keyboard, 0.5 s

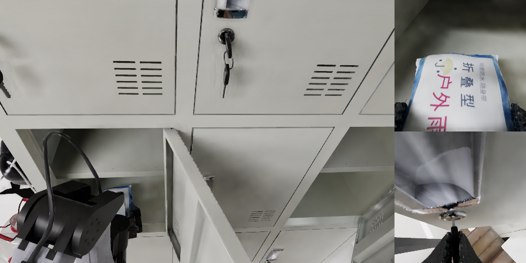R 477 626 175, -62 70 36, 61 13 78, 8. L -178 728 374, -19 40 90, 98 1 21, 84. Camera 767, 5 73 69, 100 -7 0

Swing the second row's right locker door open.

R> f1 x6 L> r3 w1 x6
